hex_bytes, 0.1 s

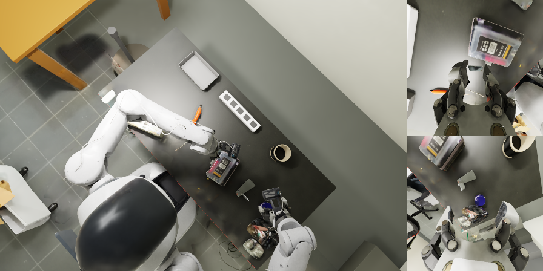R 294 1022 -165, -7 94 33, 97 -1 23, 99. L 80 1143 67, 34 93 -14, -29 -4 -95, 30. Camera 1275, 0 99 13, 100 0 0

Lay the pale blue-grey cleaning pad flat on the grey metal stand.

8008008008008008002AF88C85983E80282C82BD85
